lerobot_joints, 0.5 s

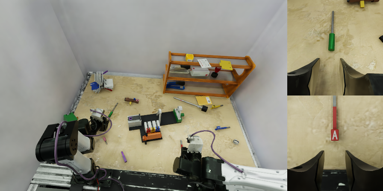R joints 82 60 34 -53 41 73, 114 -159 73, 66 0 -75, 1 -100 1, 39. L joints 15 92 7 65 29 11, 317 316 36, 92 -24 -31, -25 -97 -1, 36. Camera -83 53 819, 62 4 -79, 8 -100 2
{"right_j1.pos": 81.9, "right_j2.pos": 60.3, "right_j3.pos": 33.7, "right_j4.pos": -53.0, "right_j5.pos": 40.7, "right_j6.pos": 73.3, "right_grip.pos": 44, "left_j1.pos": 15.1, "left_j2.pos": 92.3, "left_j3.pos": 6.7, "left_j4.pos": 65.3, "left_j5.pos": 29.3, "left_j6.pos": 11.0, "left_grip.pos": 41}

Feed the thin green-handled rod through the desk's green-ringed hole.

{"right_j1.pos": 81.9, "right_j2.pos": 60.3, "right_j3.pos": 33.7, "right_j4.pos": -53.0, "right_j5.pos": 40.7, "right_j6.pos": 73.3, "right_grip.pos": 45, "left_j1.pos": 10.8, "left_j2.pos": 102.1, "left_j3.pos": 11.0, "left_j4.pos": 71.9, "left_j5.pos": 25.3, "left_j6.pos": 9.4, "left_grip.pos": 42}
